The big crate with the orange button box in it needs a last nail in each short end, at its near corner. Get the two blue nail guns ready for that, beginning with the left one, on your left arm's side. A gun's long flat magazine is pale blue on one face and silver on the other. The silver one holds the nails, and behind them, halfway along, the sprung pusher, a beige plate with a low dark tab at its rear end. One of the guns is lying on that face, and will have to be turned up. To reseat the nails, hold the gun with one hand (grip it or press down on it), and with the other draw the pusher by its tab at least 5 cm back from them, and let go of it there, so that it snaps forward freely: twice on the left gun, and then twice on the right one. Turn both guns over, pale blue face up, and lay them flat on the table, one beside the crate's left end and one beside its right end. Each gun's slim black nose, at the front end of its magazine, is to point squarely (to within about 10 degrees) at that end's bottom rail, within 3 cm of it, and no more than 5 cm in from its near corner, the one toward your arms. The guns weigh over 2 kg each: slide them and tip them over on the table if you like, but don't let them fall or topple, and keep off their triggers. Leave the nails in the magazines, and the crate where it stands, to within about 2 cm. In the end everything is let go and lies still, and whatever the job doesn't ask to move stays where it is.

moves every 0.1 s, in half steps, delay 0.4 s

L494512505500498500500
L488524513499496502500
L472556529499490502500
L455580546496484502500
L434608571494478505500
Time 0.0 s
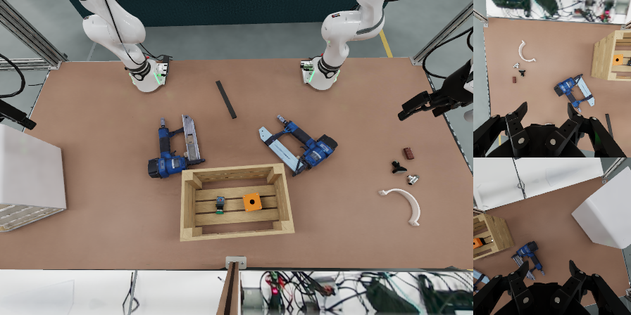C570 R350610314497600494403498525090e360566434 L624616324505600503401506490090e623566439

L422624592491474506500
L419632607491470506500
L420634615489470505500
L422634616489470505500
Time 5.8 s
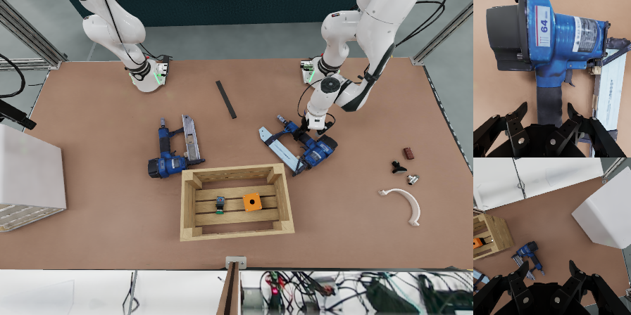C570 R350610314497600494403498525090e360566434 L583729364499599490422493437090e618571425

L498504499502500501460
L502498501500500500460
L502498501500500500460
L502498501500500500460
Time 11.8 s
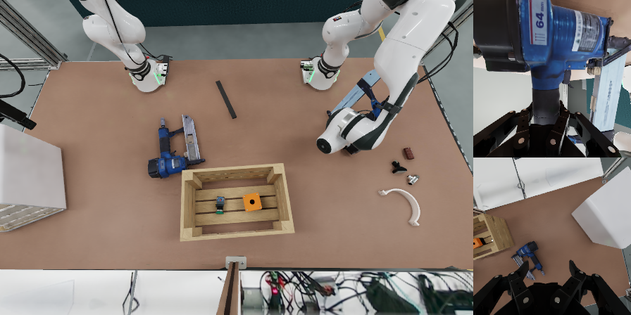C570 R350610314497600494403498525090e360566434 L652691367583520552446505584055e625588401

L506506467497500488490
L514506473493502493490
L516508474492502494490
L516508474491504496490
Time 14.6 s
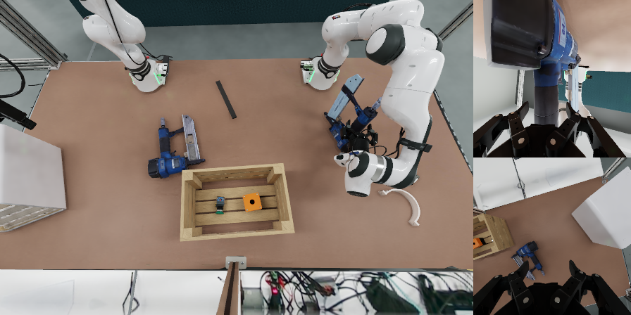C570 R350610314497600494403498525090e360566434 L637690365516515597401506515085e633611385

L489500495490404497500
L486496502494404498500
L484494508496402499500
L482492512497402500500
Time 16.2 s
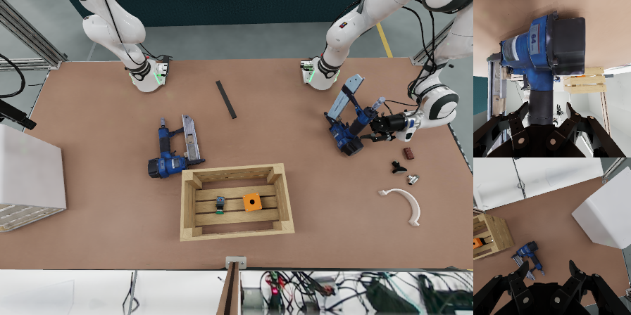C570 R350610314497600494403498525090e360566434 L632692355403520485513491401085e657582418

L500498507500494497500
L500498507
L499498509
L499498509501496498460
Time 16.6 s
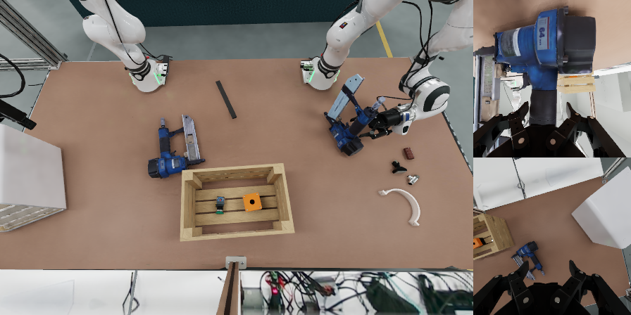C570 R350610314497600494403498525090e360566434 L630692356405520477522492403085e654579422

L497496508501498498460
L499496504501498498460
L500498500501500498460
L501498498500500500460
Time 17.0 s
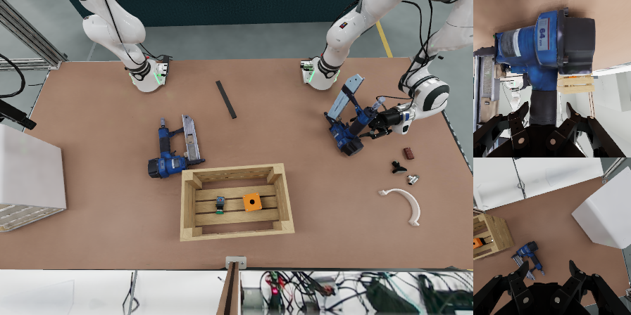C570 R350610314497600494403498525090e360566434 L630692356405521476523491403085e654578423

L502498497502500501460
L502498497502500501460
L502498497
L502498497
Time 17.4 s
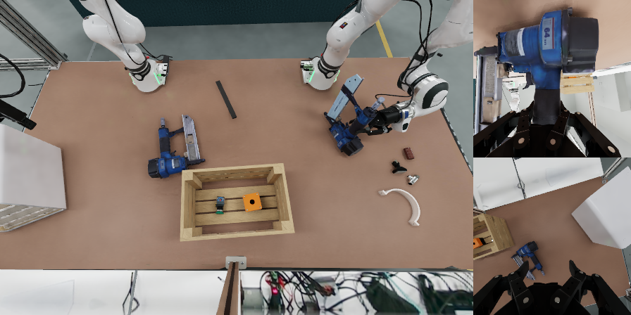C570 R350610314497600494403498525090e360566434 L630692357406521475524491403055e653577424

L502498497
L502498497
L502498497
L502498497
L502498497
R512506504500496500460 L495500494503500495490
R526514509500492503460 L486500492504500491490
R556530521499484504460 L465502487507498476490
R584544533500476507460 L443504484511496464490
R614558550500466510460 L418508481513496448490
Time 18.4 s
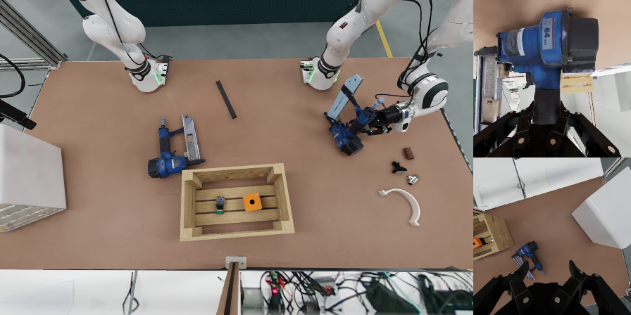C570 R350610314497600494403498525089e360566434 L630692357406522475524491403055e652576424

R630566566499460512460 L402510482513494438490
R636568575497456515465 L397514483512494432490
R635570579497454515480 L398516484513494430490
R632570580494454515491 L406520484515494434490
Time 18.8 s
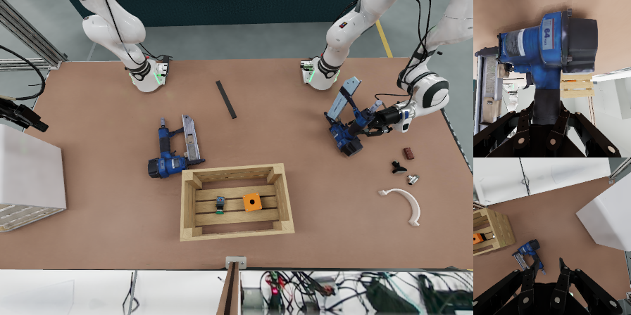C570 R362616315496600495401497517036e361565437 L626693354409534476524495403055e646573429

R629570577494454515500 L414520483517494438490
R626570575494454515500 L421522483519492442490
R627568573494454515500 L424526483521494444490
R628566569492454514500 L427532485522496445490
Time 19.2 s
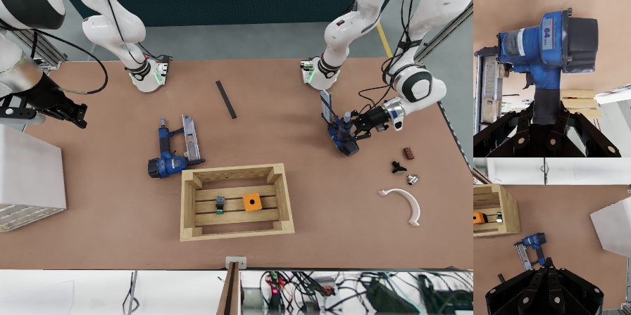C570 R386626324492600494400492495001e364564444 L612697350428566478526495403055e630566438

R627564566491454513500 L431536483522498445490
R627562566491454513500 L432544478523498447490
R627562563491454513500 L437546475521500454490
R583540545493468510500 L445536473516502467490
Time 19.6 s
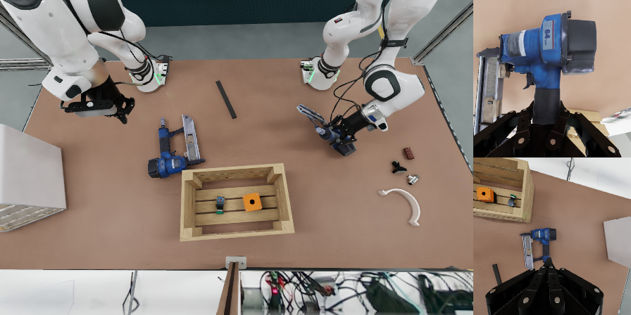C570 R409637334488599491405486473001e367564450 L602704347455588484531498405055e622565441

R587542540491468509500 L433534477514506473490
R598548535491468509500 L418534483514510473490
R623560541491462509500 L388526499512518477490
R642570550491458509500 L361520512510524480490
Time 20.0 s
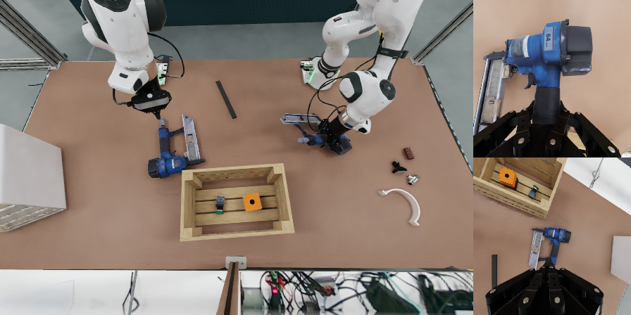C570 R430647345486598485414481453001e369564451 L595712347481598494535501406055e620567435

R649574553491458509500 L359512515507528483490
R650574551490460507500 L369508515504528483490
R651572547490460507500 L402512503506522482490
R653568543490460507500 L429518493505518479490
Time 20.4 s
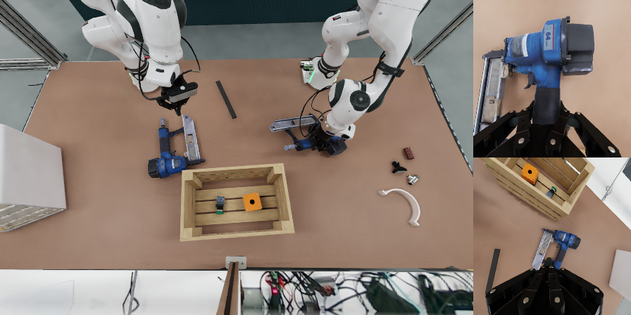C570 R446654352486597479425476438001e372564450 L585718348494600501532503405055e619570426

R657568541491460506500 L457524481505512476490
R662570542490460503500 L470530476505510476490
R665572541490460503500 L476534475505508476490
R665574541490462503500 L477536477505508479490
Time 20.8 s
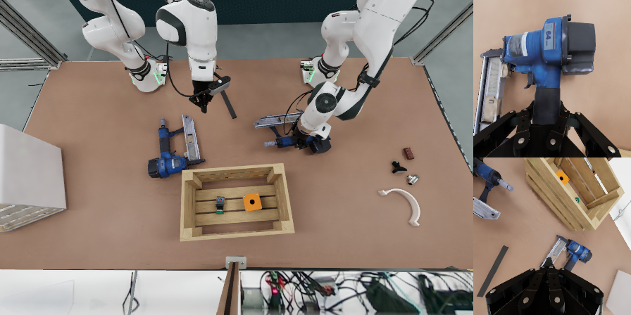C570 R468666362487595471443469424001e379567442 L569721353502600506525505403055e615574419

R667576541492462501500 L481532479503510482490
R669576539490462500500 L481526482502510484490
R670580538490460500500 L484516484501512488490
R668582537490460500500 L486508485501512488490e464516492
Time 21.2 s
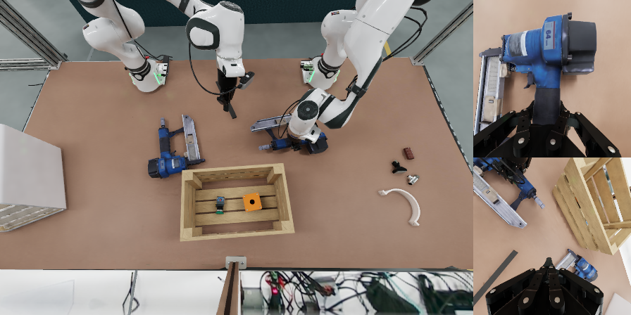C570 R490676370492593464462463415001e390573433 L567726352513599510527506404055e611578413

R667586531488460499500 L488502486500514493490e467510498
R665590527488460499500 L488500486499514494490
R662598517488458499500 L486502485500514497490
R658604510488458499500 L486502485500512500490
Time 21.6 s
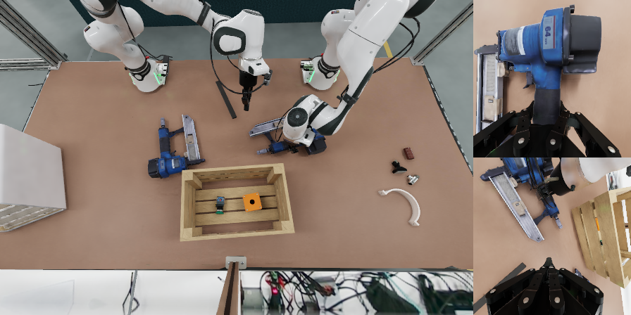C570 R513688378499591458482459411001e403583426 L566730351519598512529506404055e608581409

R641604495490460497500 L486502485499512502490
R625600486490462497500 L486502485499512502490
R596580480491470499500 L488502486499512502490
R571558477494478498500 L490502490500508503490e483504503
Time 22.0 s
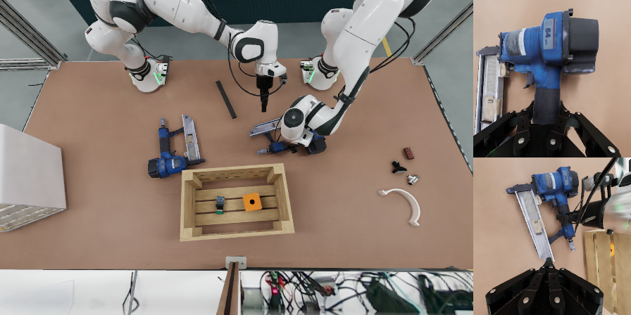C570 R532700384508589454498454411001e416596423 L566730351521597512529505404055e606582409

R547528482494486498500 L495502494e485502504
R532504486494492498500
R521492491494494498500
R516488494496494499500 L502502504
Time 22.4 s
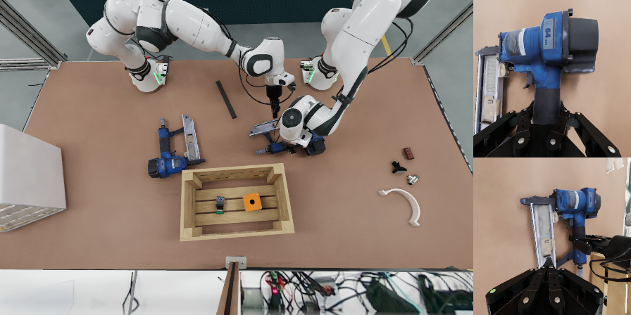C570 R548717384516587454514452414001e427612422 L565730350522597510524505403055e604582410

R512490494496496499500 L504502505
R509494494 L504502505
R508496496 L504502505
R504500498 L504502505
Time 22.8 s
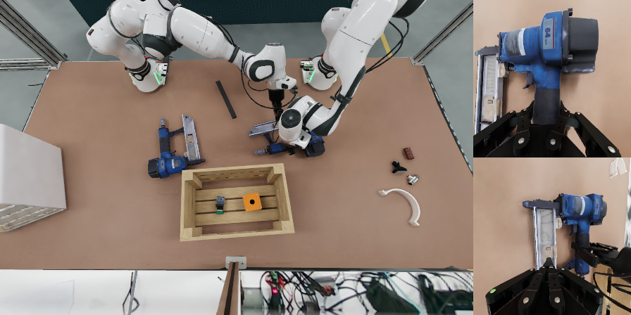C570 R551718383518587454515451414001e429617421 L564730349522597510523505403055e603582410

L504502505
L504502505
L504502505
L504502505
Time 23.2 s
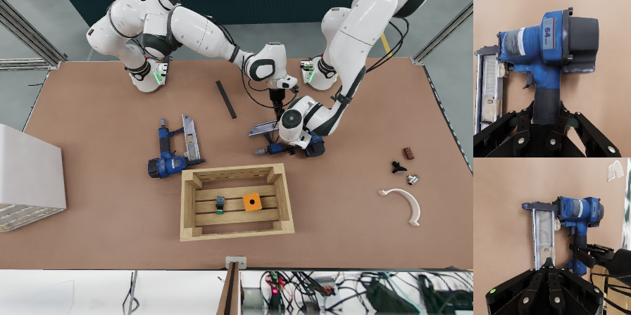C570 R552717382519586452516449415001e429617422 L564730349521597510523505403055e603582410

L504502505
L504502505
L504502505
R498508496 L504502505
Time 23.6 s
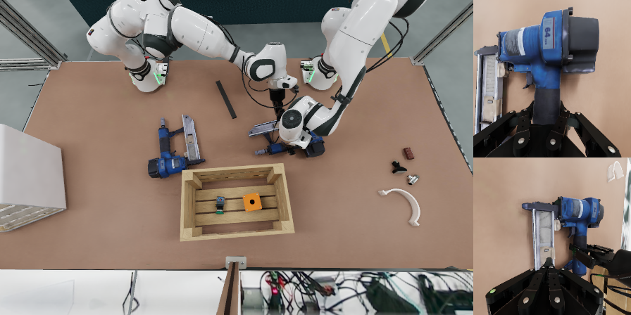C570 R552718382519586452517449415001e429617422 L564730349521597510523506403055e603582410

R495518489 L504502505
R495526489 L504502505
R497532490 L504502505
R499530494 L504502505
R501528496 L504502505
R500522497 L504502505
R500520497 L504502505
R500518497 L504502505
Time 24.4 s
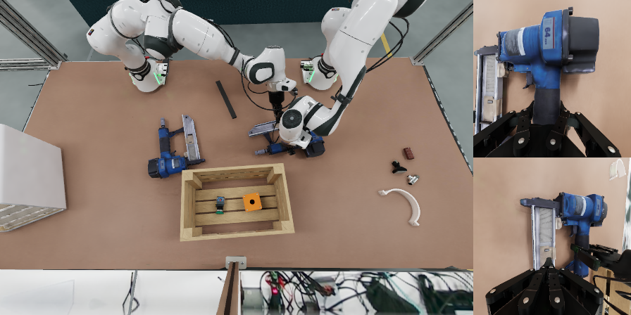C570 R552722381519586452517449416001e429619421 L564730349521597510523505403055e603582410

R500518497 L504502505
R495516497 L504502505
R491520496 L504502505
R486522495 L504502505
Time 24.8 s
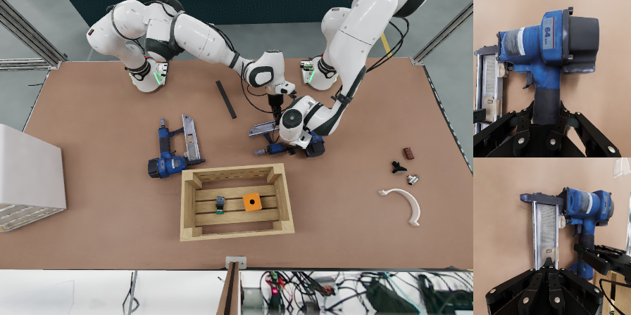C570 R551725380519586453518450416001e430621421 L564730349520597510523505403055e603582410

R480524493 L504502505
R471524492 L504502505
R463526490501506498500 L504502505
R452526488501506498500 L504502505
R442528485503506500500 L504502505
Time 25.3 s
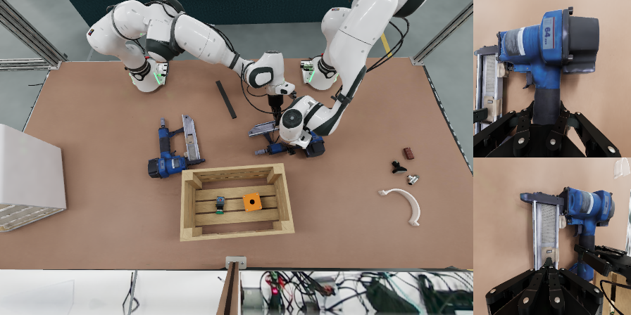C570 R552725380519586452518449416001e430621421 L564730349520597510523505403055e603582410

R421530480503506502500 L504502505
R401532476502508504500 L504502505
R381534471502510504500 L504502505
R364534470503510507500 L504502505
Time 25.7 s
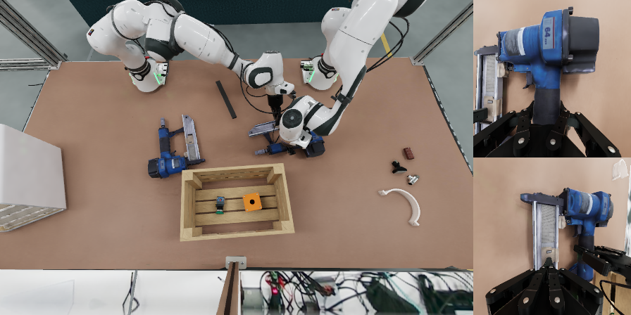C570 R552725380522585452518448416001e429620420 L564730349520597510523505403055e603582410

R357534469503510507500 L504502505
R353534469503510510500 L504502505
R363532471501510508500 L504502505
R375530475501510508500 L504502505
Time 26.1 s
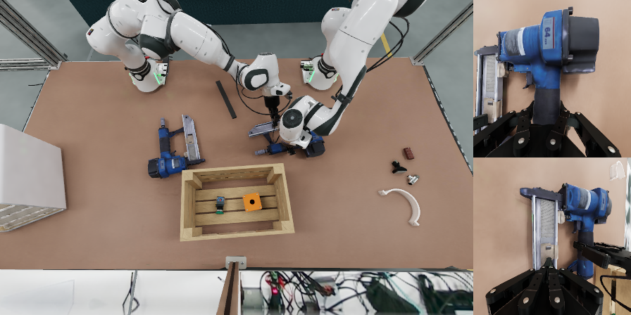C570 R548726378524585452518448417000e427616419 L564730349520597510523505403055e603582410

R396528480501510508500 L504502505
R414526483503512507500 L504502505
R428524488503512507500 L504502505
R437524489503510507500 L504502505
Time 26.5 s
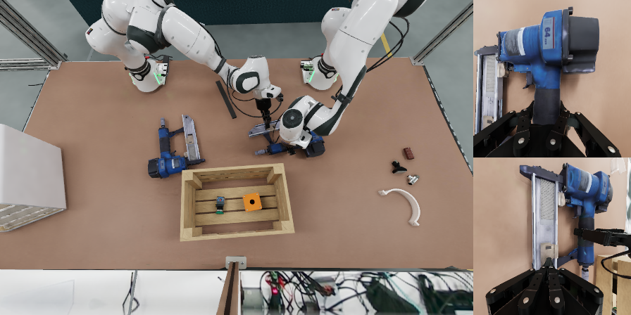C570 R536727376524585453518448416000e422609417 L564730349520597510523505403055e603582410

R441524490503510507500 L504502505
R441524490501510506500 L504502505
R441524490501510506500 L504502505
R441524490501510506500 L504502505
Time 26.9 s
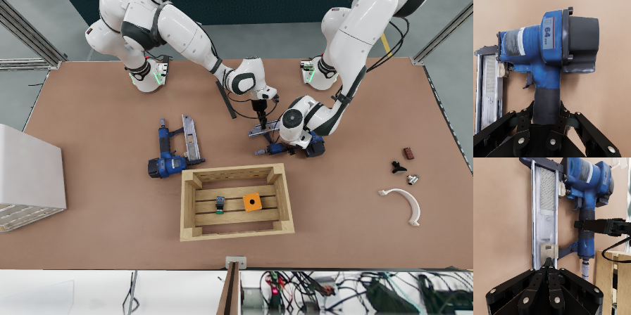C570 R533727375523585453518448416000e420606416 L564730349520597510523505403055e603582410

R437502492503510507500 L504502505
R436482493503510507500 L504502505
R439466496503510507500 L504502505
R447450499503508507500 L504502505
R486450510503508507500 L504502505
R523458523503506507500 L504502505
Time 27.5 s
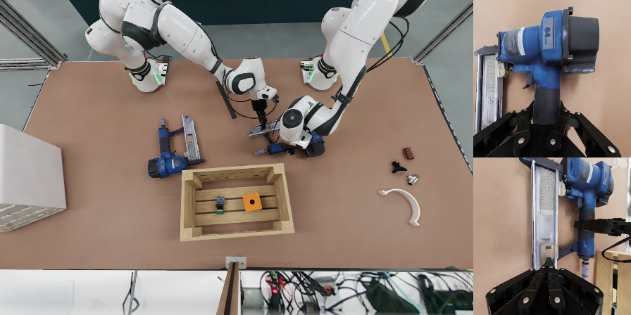C570 R532727375523585452518448416001e420606416 L564730349520597510523505403055e603582410

R565472537504506505500 L504502505
R596486541504506505500 L504502505
R606504537505506503500 L504502505
R607520532505506503500 L504502505
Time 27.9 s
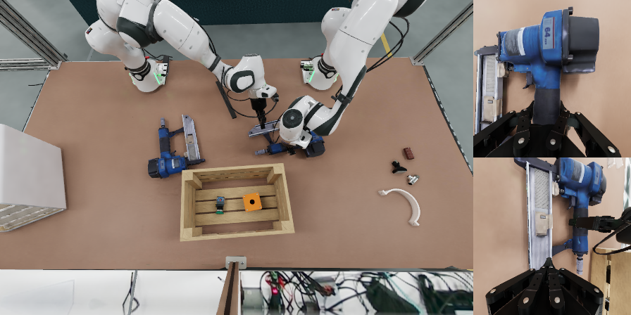C570 R532722373522585452517448416001e419604417 L564730349520597510523505403055e603582410

R573534518506506502500 L504502505
R543542506506504502500 L504502505
R514540498506504502500 L504502505
R500532493505504503500 L504502505
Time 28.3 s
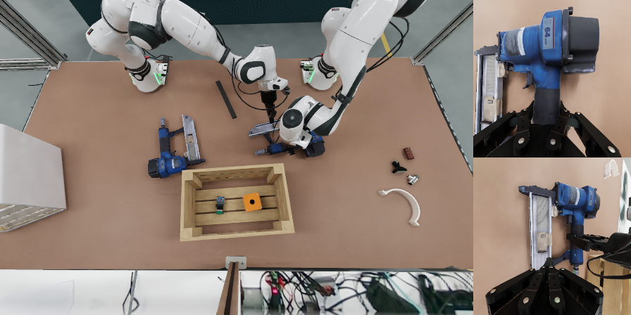C570 R546717380521584450518447417001e425610420 L564730349520597510523505403055e603582410

R495522494505504503500 L504502505
R495518497503504502500 L504502505
R494518498 L504502505
R491520499 L504502505
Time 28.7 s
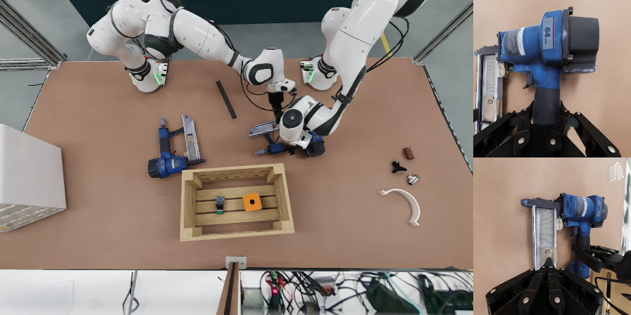C570 R552723380520585451517448417001e430619422 L564730349520597510523505403055e603582410

R488518499 L504502505
R487522498 L504502505
R481524496 L504502505
R473524496 L504502505
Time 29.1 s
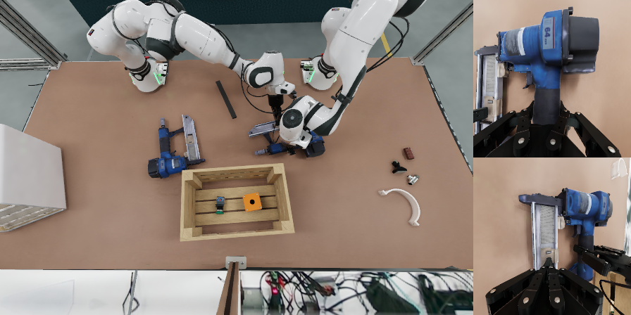C570 R552725380520585451517448416000e430621421 L564730349520597510523505403055e603582410

R467526494 L504502505
R460526491 L504502505
R448528490 L504502505
R438528487 L504502505
R415530481503506502500 L504502505
R393532475504508505500 L504502505
R372534470504508505500 L504502505
R358536468503510507500 L504502505
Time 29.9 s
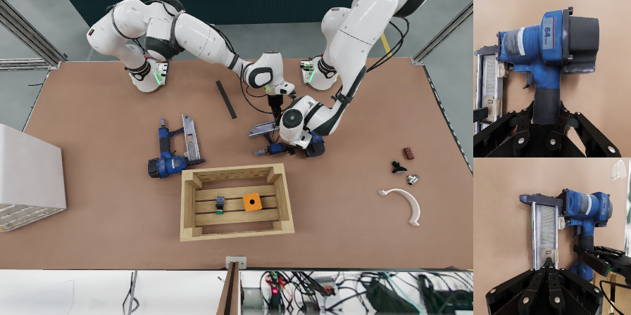C570 R552725380522585452518448417000e429620421 L564730349520597510523505403055e603582410

R351536467504510508500 L504502505
R348534468503510510500 L504502505
R359532470503510510500 L503502507
R371530474501510508500 L504502505
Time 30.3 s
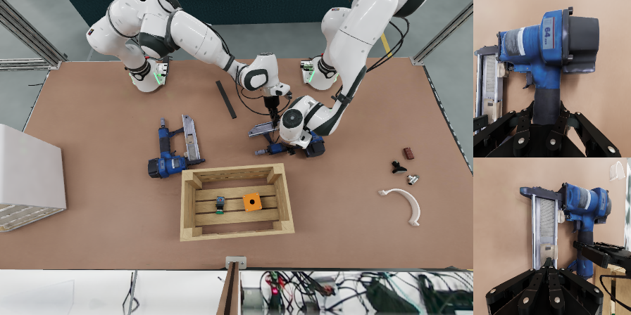C570 R547726378524585452518448417000e427615419 L564730349520597510523505403055e603582410

R395528479501512508500 L503502507
R413526484501512508500 L503502507
R428526488503512507500 L503502507
R437524489503510507500 L503502507
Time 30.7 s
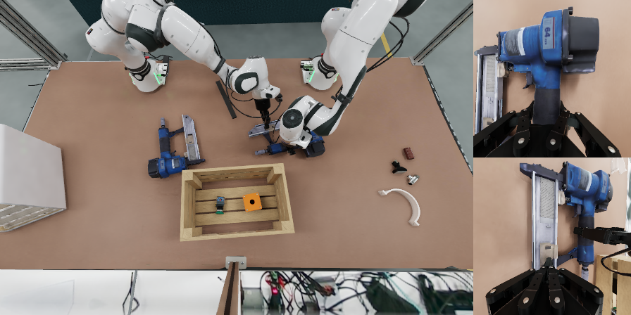C570 R536727375524585453519448416000e422608417 L564730349520597510523505403055e603582410

R438524490501510506500 L503502507
R438524490501510506500 L503502507
R438524490501510506500 L503502507
R438524490503510507500 L503502507
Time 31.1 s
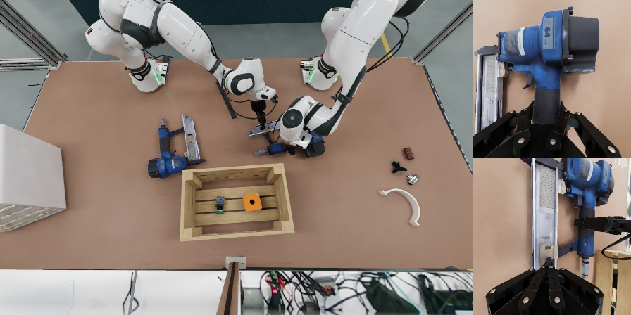C570 R532727374523585453519448416000e420605417 L564730349520597510523505403055e603582410

R440524491503510507500 L503502507
R440514491503510507500 L503502507
R437504492503510507500 L503502507
R434474500503510507500 L503502507
